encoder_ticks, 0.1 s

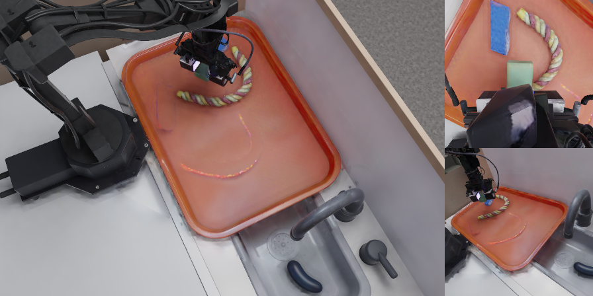R joints 12 -7 39 -1 59 -25, 225 45 141, 2 -1 -100, 60 -80 2, 28. Camera 68 -390 882, 16 35 -92, 91 -40 0
2183,1964,2489,2039,2719,1769,28

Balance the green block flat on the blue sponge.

2257,2036,2428,2049,2713,1854,0
